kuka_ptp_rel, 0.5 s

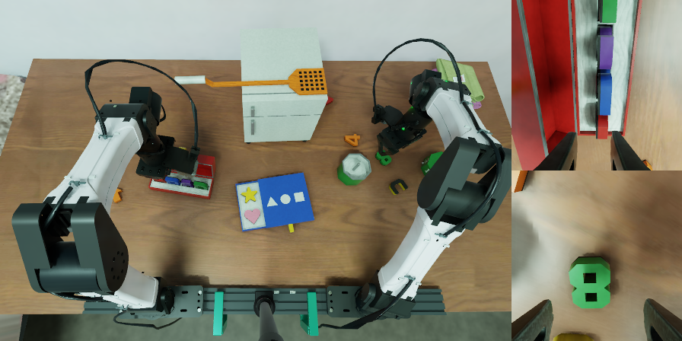R joints -14 130 104 -66 1 -46, 412 -366 56, -4 -1 -100, 51 -86 -1, 55. L joints 0 102 76 -64 0 100, 320 255 112, 0 0 -100, -99 16 0, 22. Camera 67 33 794, 34 -1 -94, 0 -100 1

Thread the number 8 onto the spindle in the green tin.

R: PTP_REL {A1 -0.08, A2 0.22, A3 0.10, A4 -0.07, A5 -0.31, A6 0.55}
R: GRIP(56.3)
L: GRIP(21.6)
